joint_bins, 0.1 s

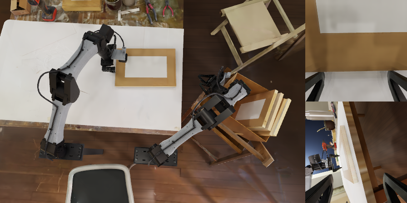R joints -49 152 115 -81 -67 -29, 394 -447 37, 58 74 -34, -21 -27 -94, 76. L joints -20 150 135 -71 10 67, 477 22 22, 1 -20 -98, -100 -5 0, 98. Camera 20 -223 1039, 24 2 -97, 6 -100 -1

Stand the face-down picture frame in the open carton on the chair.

128 128 128 128 128 128 199 124 128 127 131 129 124 255
